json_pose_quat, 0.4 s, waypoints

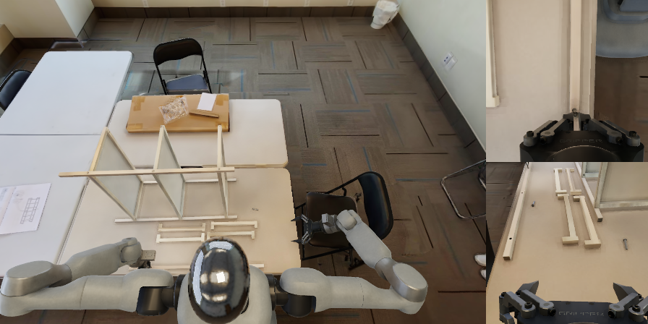R 318 -299 111, 8 76 -64, 100 -10 0, 102. L 166 405 33, 0 0 -100, -100 -2 0, 9. Camera -97 -46 1387, 55 -1 -84, -1 -100 1
{"right": {"position": [0.318, -0.299, 0.111], "rotation": [0.282, -0.671, -0.609, -0.314], "gripper": 0.102}, "left": {"position": [0.166, 0.405, 0.033], "rotation": [0.002, -0.715, 0.699, 0.000], "gripper": 0.009}}

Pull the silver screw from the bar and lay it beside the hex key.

{"right": {"position": [0.317, -0.299, 0.111], "rotation": [0.281, -0.672, -0.609, -0.314], "gripper": 0.101}, "left": {"position": [0.169, 0.412, 0.073], "rotation": [-0.003, -0.714, 0.700, -0.004], "gripper": 0.000}}
